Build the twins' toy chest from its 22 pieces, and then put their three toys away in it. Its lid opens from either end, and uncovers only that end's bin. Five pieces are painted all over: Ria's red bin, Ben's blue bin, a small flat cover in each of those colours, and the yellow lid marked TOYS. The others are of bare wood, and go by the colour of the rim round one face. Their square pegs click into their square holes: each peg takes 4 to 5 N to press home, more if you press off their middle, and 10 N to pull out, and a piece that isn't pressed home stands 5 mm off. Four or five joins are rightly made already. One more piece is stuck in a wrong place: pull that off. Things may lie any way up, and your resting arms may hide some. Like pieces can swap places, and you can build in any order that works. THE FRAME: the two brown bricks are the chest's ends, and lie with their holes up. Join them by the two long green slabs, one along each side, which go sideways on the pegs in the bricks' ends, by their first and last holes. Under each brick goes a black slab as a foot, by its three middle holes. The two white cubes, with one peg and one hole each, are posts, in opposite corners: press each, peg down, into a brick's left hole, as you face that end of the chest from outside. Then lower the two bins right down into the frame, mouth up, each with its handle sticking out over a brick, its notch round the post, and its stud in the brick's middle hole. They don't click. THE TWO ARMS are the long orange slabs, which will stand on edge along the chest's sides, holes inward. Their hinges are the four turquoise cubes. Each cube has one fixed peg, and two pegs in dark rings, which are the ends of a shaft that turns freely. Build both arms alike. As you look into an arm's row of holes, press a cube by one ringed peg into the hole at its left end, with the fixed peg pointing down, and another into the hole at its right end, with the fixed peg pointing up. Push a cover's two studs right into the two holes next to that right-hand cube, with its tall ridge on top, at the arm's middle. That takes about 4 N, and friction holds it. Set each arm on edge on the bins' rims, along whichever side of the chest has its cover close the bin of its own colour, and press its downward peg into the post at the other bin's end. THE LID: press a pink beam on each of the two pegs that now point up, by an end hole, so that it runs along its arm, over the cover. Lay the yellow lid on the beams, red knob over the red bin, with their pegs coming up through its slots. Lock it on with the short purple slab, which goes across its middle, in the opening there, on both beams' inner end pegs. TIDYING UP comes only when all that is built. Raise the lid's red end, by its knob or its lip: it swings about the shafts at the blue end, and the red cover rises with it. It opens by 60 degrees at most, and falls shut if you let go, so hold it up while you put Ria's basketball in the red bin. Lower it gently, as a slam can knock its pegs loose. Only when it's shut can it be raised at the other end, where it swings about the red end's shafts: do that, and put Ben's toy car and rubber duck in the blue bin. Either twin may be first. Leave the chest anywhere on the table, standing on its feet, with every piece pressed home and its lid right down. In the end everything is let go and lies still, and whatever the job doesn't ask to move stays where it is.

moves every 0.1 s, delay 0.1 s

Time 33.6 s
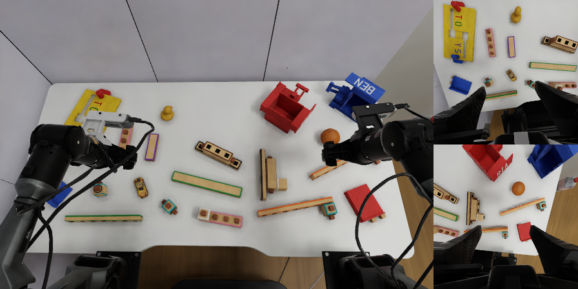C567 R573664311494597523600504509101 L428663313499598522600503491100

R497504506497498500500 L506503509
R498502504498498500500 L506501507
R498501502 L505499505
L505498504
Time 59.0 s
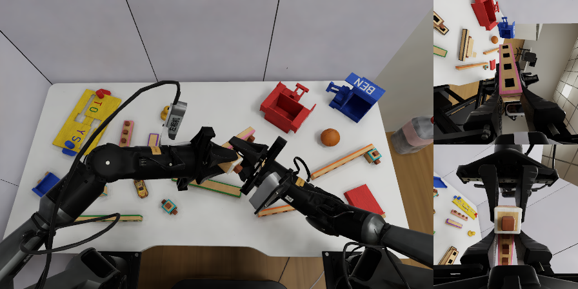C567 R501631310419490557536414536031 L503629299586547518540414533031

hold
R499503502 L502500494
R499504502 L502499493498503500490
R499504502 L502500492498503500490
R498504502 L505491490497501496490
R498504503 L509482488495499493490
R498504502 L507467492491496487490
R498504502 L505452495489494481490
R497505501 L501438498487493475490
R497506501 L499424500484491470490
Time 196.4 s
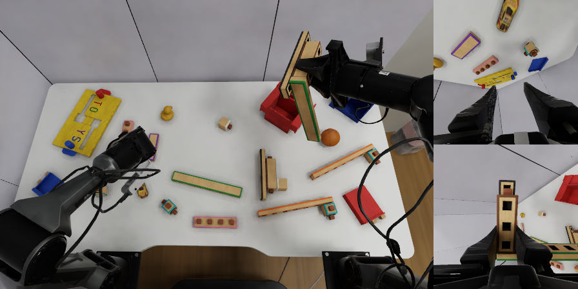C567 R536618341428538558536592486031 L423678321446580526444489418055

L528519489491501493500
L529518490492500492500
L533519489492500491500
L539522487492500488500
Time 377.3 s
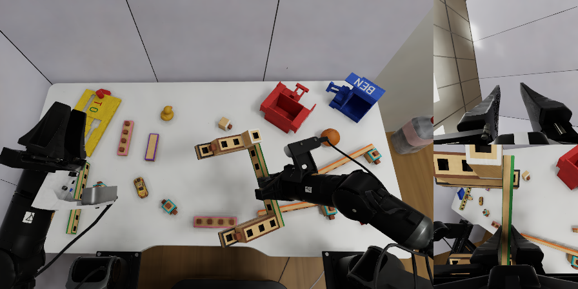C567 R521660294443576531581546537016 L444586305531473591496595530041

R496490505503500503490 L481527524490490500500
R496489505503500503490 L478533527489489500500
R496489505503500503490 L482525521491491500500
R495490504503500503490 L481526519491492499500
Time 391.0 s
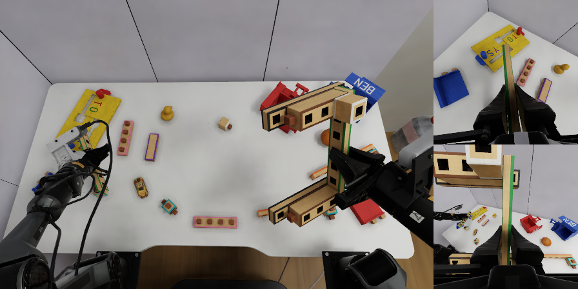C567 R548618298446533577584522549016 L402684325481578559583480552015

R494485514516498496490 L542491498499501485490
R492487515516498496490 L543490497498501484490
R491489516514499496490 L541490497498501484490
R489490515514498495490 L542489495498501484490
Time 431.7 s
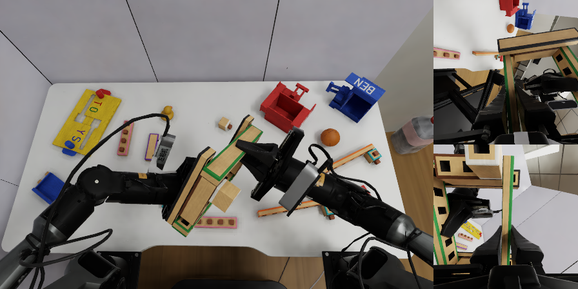C567 R503617302410479537539424552016 L494643286586550506543421544015

hold
hold
hold
hold
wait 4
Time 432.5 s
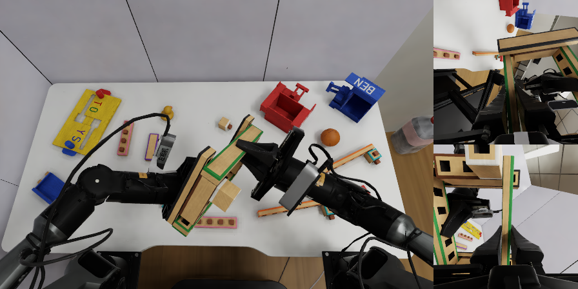C567 R503617303410479537539424552016 L494643286586550506543421544015

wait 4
L500499500499500501490
L501499500
hold
L500500500499500501490
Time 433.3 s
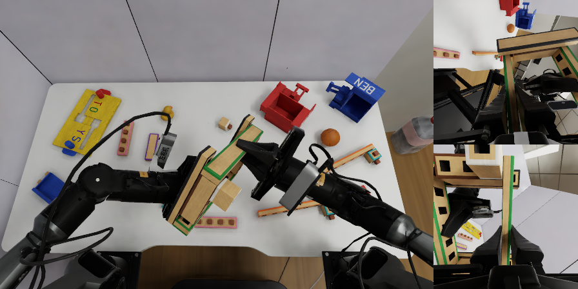C567 R503617303410479537539424552016 L494643287586551505544422545015

hold
L500500500498500501490
hold
L500500499498500501490
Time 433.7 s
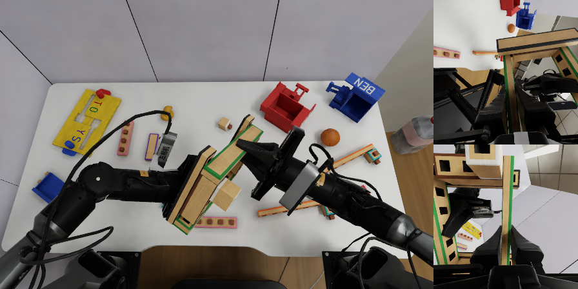C567 R503617303410479538539424552016 L494643287586552505544423545015

L500500499
L500500500498500502490
hold
hold
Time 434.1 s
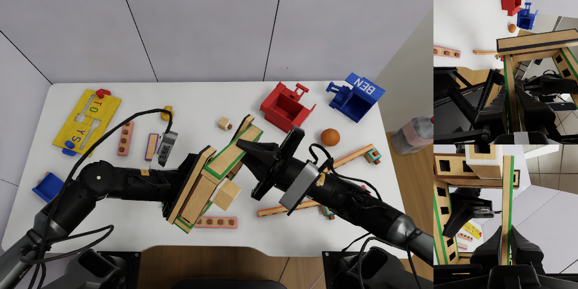C567 R503617303410479538539424552016 L495642287585553504545424547015

hold
hold
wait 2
R498506499499500498490 L501496504501498499490
R496513499498499496490 L502491508501496497490
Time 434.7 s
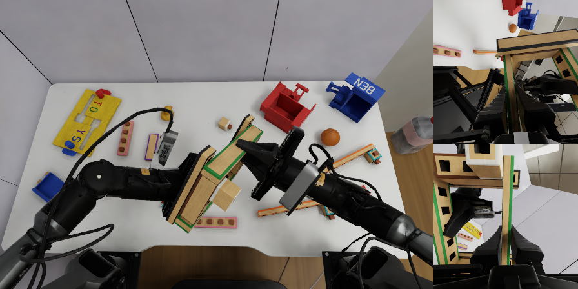C567 R503617303410479538539424552016 L495642287585553504545424547015

R494518498498499494490 L503486513502494496490
R493523498497498493490 L504482517504493495490
R492528497496498491490 L505478521505492494490
R490533497495498489490 L505474524506490493490
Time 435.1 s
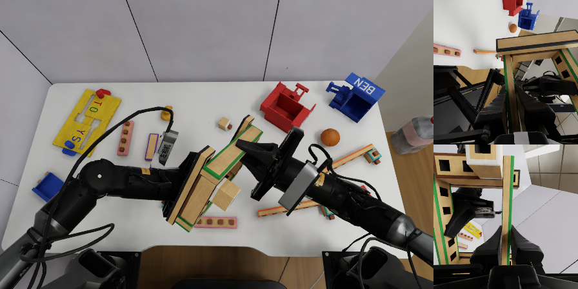C567 R503617303410480538539424552016 L495642287585553504545425548015

R489539496494497488490 L506470527507489491490
R487545495494497486490 L506466530508487490490
R486551494493496484490 L507463533509486489490
R485555493492496483490 L507459536509484488490
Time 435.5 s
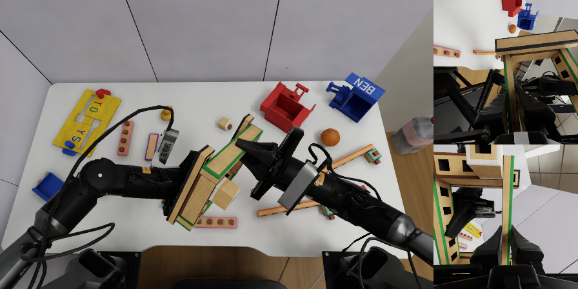C567 R503617303410480538539423551016 L495641288585553505545424547015

R484558492491496482490 L507457538509483487490
R483563490491495481490 L507453541510483486490
R482567488490494480490 L507451542511482485490
R481569486490493479490 L507448542512482484490
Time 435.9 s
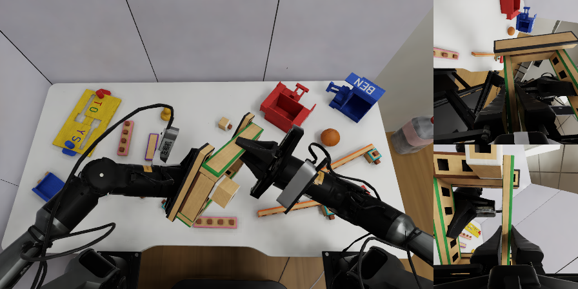C567 R503617304410480540539423551016 L496641289584553507544424548015

R481568485490492479490 L506447540511482484490
R481566484490492480490 L506448538510483484490
R481566483489492481490 L506448537510484484490
R483559483491492483490 L505453532508486486490
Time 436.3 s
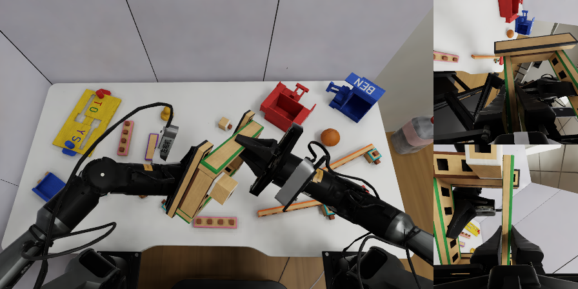C567 R503617305411481541539423550016 L496641291584553509544423547015

R486552483492492485490 L505457527507487487490
R487545484493493487490 L504461523506489488490
R489539485493493489490 L503466519505491490490
R491535486494494491490 L503470516504493491490
R492531486495494492490 L502474512503494492490
R493526487496495494490 L501479509503496493490
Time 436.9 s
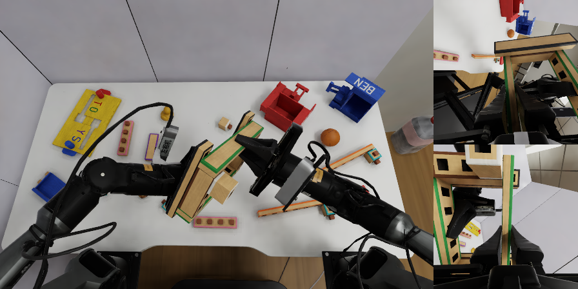C567 R503617305411481541539423551016 L496642291584553509544424548015

R495520489497495495490 L500483505502498495490
R496515489498495497490 L500486502501499496490
R497511490499496498490 L500489501501499496490
R498508491500496499490 L500491500501500497490
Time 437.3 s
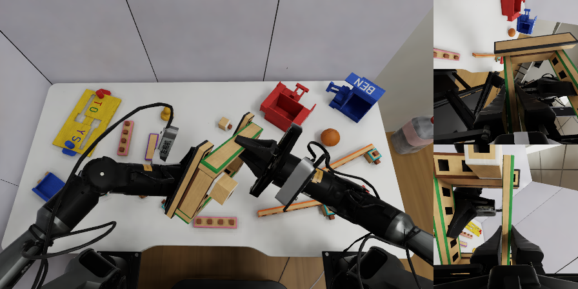C567 R503618305410482540539424552016 L495642290584554507544425549015

R498508491500496499490 L500490500501500497490
R499506491500497499490 L500492499
R500503492501497500490 L499494497500501498490
R500500492501497501490 L499496496
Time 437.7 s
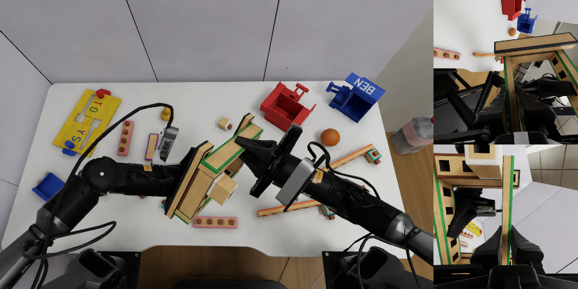C567 R503618305410482540539424552016 L495642290584554507544425549015

R501497493502498502490 L499498495499502499490
R501495494502498503490 L498499494
R501496493502498502490 L498499494
R501496493502498502490 L499499496
R501496493502498502490 L498498496
R501496493502498502490 L498499496
R501497493502498502490 L498499496
R501497493502498502490 L498499496
R501496493502498502490 L498499496
R501497493502498502490 L498499496
R501496493502498502490 L498499496500501499524
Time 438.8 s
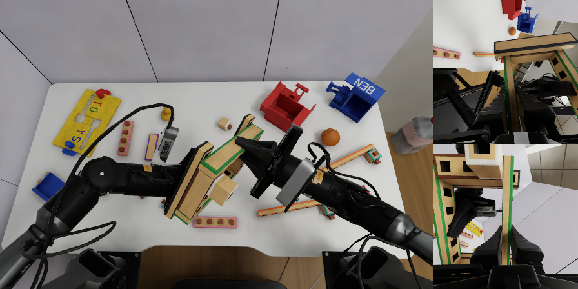C567 R503618304410482540539424553016 L495642289584554506545425549015

R501496494502498502490 L498499496500501499524
R500496494502498502490 L499499496500501499518
R500495496502498502490 L500499494
R501494496502498503490 L500499494
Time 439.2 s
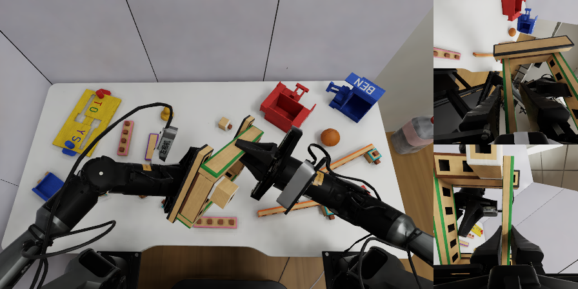C567 R503618304410482539538424553016 L495642290584554507544425549038

R501494497502498503490 L500499494
R501494497501499503490 L500499494
R501495498501499503490 L487491493
R501495499 L474484493
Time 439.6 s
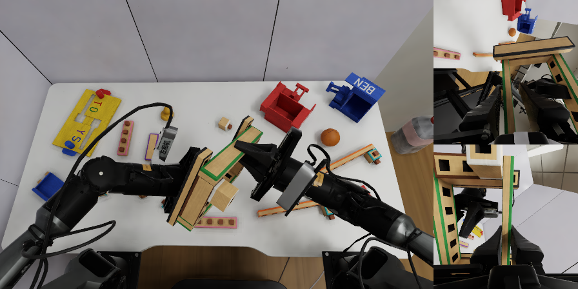C567 R503618303409482538537423552016 L494642290584554507544425549038

R502495500 L475484491500503500500
R502495499 L474492492505504507500
R502495499500500503490 L472500496510503513500
R501495499501499503490 L470508500512501518500
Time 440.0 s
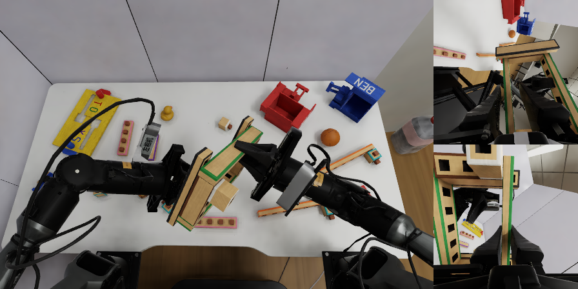C567 R503618303409482538537423552016 L486638290582556508547425547038

R502495500 L469513504512499520500
R502495499501500503490 L469516506512498521500
R501495499 L469518507512498521500
R501496499 L468519508512497521500
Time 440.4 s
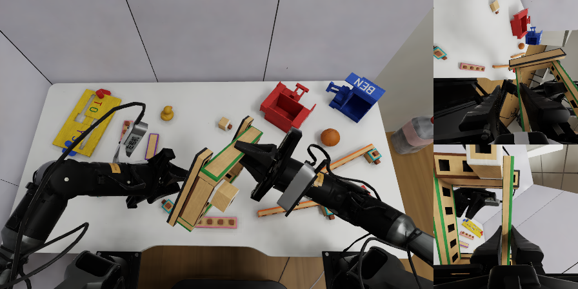C567 R503618303409482537537423552016 L476642292567572518562432539038

R502495500 L466519510512497521500
R502495500 L465519511512497521500
R502495500 L463522511512497522500
R502495500 L463524508510497521500
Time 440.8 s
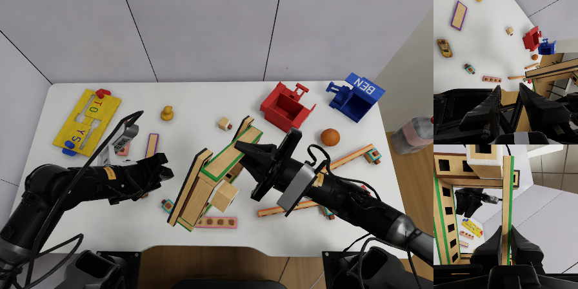C567 R503618302409482537537423552016 L464647296547583530576445534038

R502495500 L464525507509497520500
R502495500 L469522504507498517500
R501496500 L474519503505499515500
R500492514500504500490 L484513500503500509500
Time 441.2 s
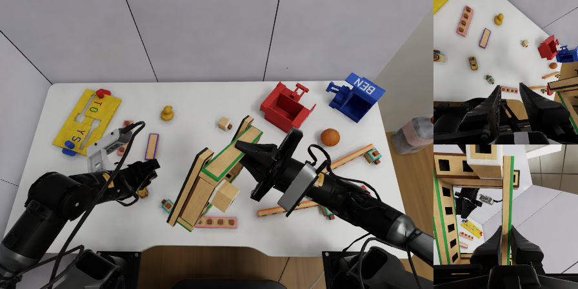C567 R503617302409480537538423552016 L452654299527588538586460532038

R499488529500509498490 L493508498501501505500
R499489527500509498490 L498505497
R500491535498512496490 L500504497
R500493541497513495490 L500504497
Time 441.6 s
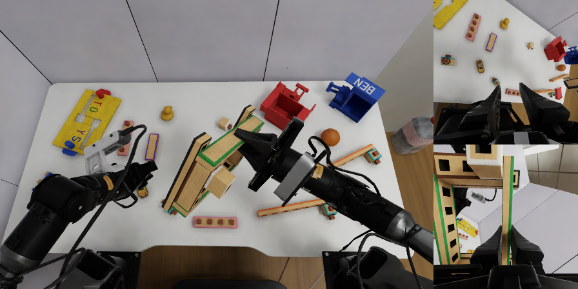C567 R503613308412480543541423548016 L449655299522589540588464532038

R499491546497515494490 L500504497
R500493548495515493490 L500504497
R502496550494516492490 L500504497
R502498544494514492490 L500504497
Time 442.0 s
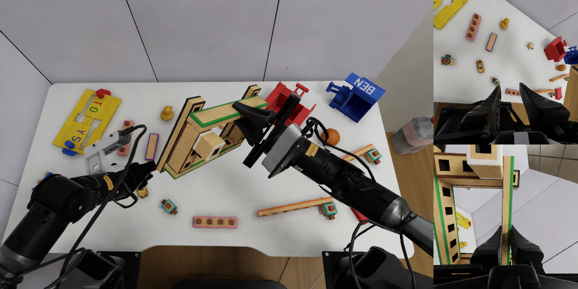C567 R503611321418487556544422545016 L449655299522589540588464532038

R502503544492514491490 L500504497
R503506546490514490490 L500503497
R502506537491511492490 L500501498
R502513535489510491490
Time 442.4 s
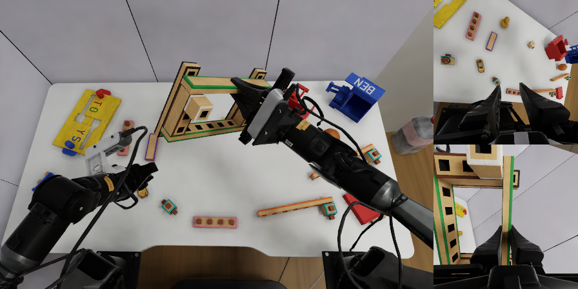C567 R503612335427499568543422545016 L449656298522589539588465532038

R501518536487510490490
R501514527490507492490
R501521525488506490490
R500526524486506489490
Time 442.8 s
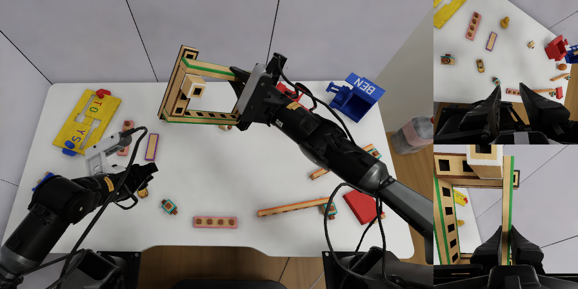C567 R503618344434516574540424551016 L449656298522589539588465532038

R500519519489505492490
R499526516488504491490
R498531516486503490490
R499525513489502492490
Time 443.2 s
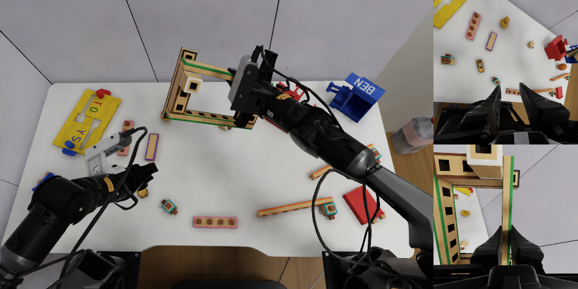C567 R503627350441532574535428560016 L450656298522589539588465532038

R499530510488501491490
R498534508486500491490
R499528507489500492490
R499533504487500491490
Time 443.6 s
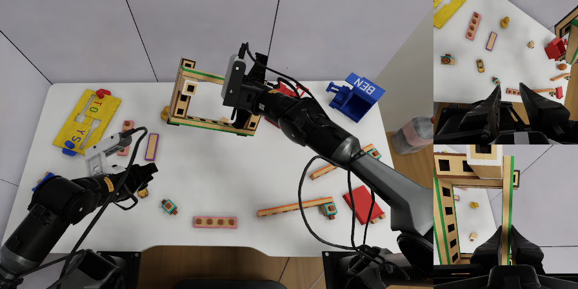C567 R502638352445548568529435570016 L449656298522589539588465532038

R499536502486499491490
R499531502488499492490
R500535499487499491490
R500538498486498491490
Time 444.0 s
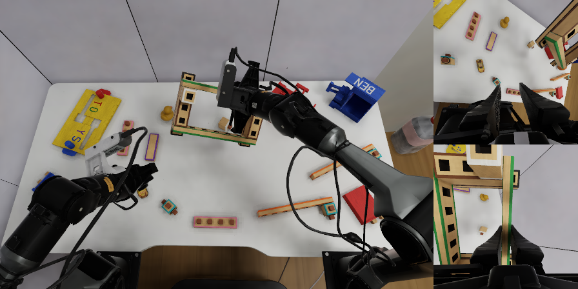C567 R501649352449562560524443579016 L449656298522589539588465532038

R500533497487498491490
R501537495486497491490
R501539492485497491490
R502535492487497492490
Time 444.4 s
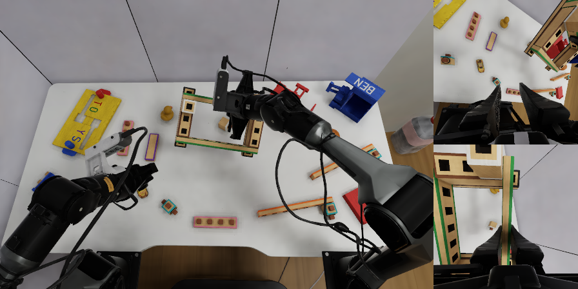C567 R501661350454574549517454587016 L449656298522589539588465532038

R503537490486497491490
R503539488485497491490
R504535488486497492490
R505537485485496492490
